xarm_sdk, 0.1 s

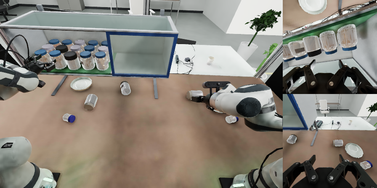R 405 -329 260, 75 -1 -66, 3 -100 4, 88. L 601 618 372, 99 -15 -2, 15 96 23, 87. Camera -144 34 822, 71 -1 -71, 2 -100 3
right.set_servo_cartesian([404.6, -329.3, 260.1, 176.8, -48.4, 3.9])
right.set_gripper_position(850)
left.set_servo_cartesian([600.9, 618.3, 372.5, 93.8, 76.8, 84.9])
left.set_gripper_position(846)

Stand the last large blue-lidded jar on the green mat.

left.set_servo_cartesian([570.7, 613.8, 381.3, 98.8, 63.4, 85.1])
left.set_gripper_position(850)
